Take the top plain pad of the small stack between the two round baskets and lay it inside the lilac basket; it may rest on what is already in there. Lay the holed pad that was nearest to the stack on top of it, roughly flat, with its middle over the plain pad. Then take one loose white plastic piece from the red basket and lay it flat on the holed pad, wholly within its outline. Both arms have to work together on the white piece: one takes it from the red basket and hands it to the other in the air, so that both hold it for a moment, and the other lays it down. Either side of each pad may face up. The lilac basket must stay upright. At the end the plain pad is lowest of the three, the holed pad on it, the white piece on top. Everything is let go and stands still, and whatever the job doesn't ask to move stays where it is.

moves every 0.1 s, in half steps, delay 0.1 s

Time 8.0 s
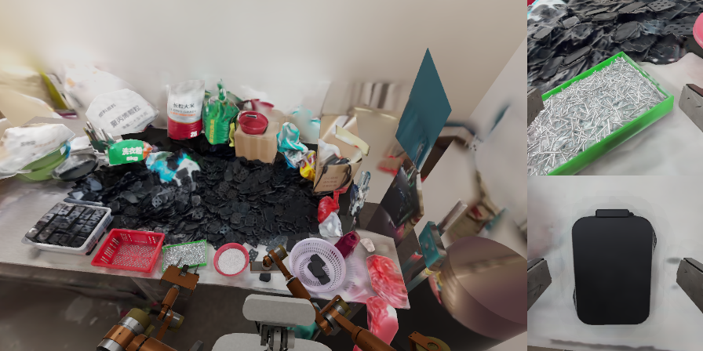C544 R504820392499597526600500502074e566776321 L406799395511537592593528478083e382787245

R500510500
R500510500
R500510500
R500510500e510500508
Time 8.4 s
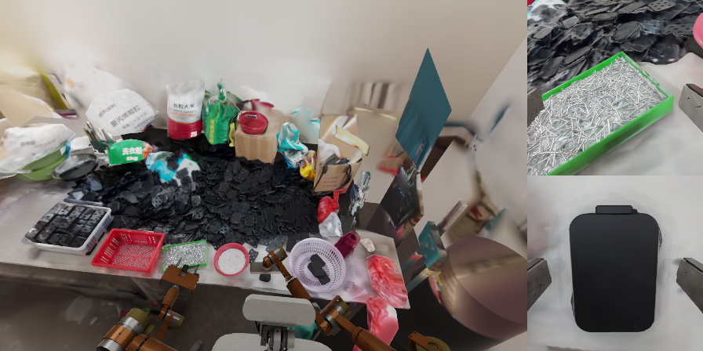C544 R504822392499597526600500502074e566776320 L406799395511537592593528478083e382787245

R500506500e508500509
hold
hold
hold
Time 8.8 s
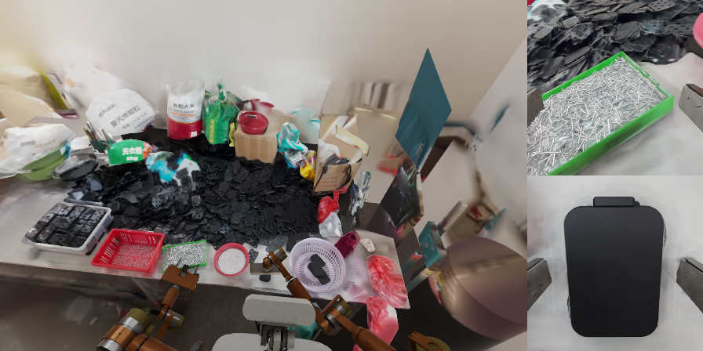C544 R504823392499597525600500502074e567776321 L406799395511537592593528478083e382787245

R500498500
R500496500
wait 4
R500500500500500500470
R500500500500500500470
R500500500500500500489
R500498500500500500491
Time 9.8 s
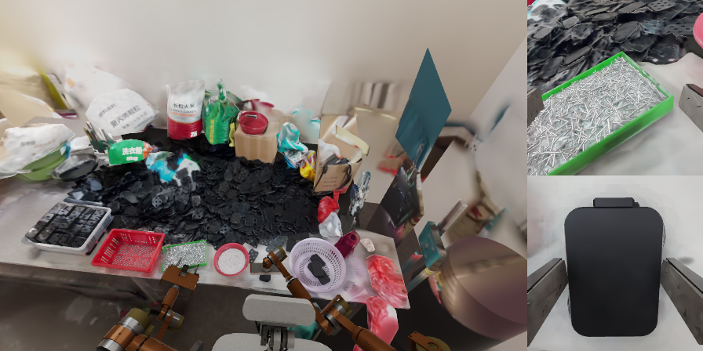C544 R504823392499597525600500502054e567776321 L406799395511537592593528478083e382787246

R500500500500500500491
R500500500500500500491
R506482499 L527498510489500502500
R512464500500498500490 L555498518476502503500
R511464503 L560492522479502503500e492532591
R523458503500496500490 L553490522481502504500
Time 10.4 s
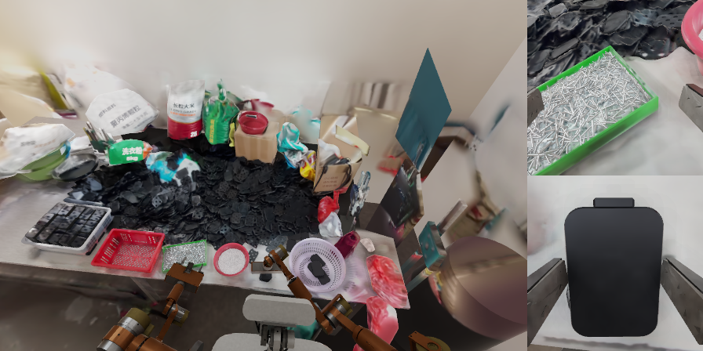C544 R506819392500597525600500503054e568776322 L413800397510547588593527475083e383791255

R534446503 L555492521480502502500
R541442506500496500490 L557492522478502502500
R524464504 L537494515487502501500
R525470503500498500490 L537492515489500502500
